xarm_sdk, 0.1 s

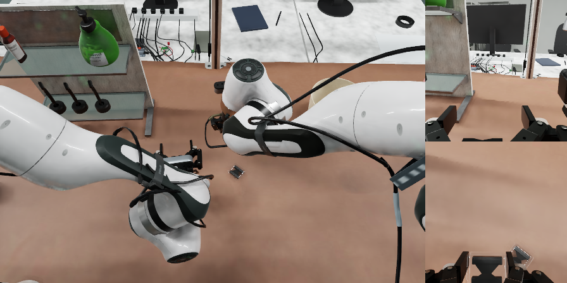R 537 -48 130, 23 7 -97, 22 -98 -2, 52. L 443 118 183, 97 14 -20, 15 -99 2, 87. Camera 14 2 887, 53 0 -85, 2 -100 1
right.set_servo_cartesian([536.6, -48.1, 130.0, -179.0, -14.0, 12.4])
right.set_gripper_position(492)
left.set_servo_cartesian([442.7, 118.1, 182.7, 174.9, -78.2, 13.7])
left.set_gripper_position(823)

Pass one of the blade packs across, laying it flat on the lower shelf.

right.set_servo_cartesian([509.7, -42.7, 152.0, -180.0, -13.8, 6.2])
right.set_gripper_position(108)
left.set_servo_cartesian([417.0, 77.0, 194.3, 181.5, -79.4, 3.2])
left.set_gripper_position(817)
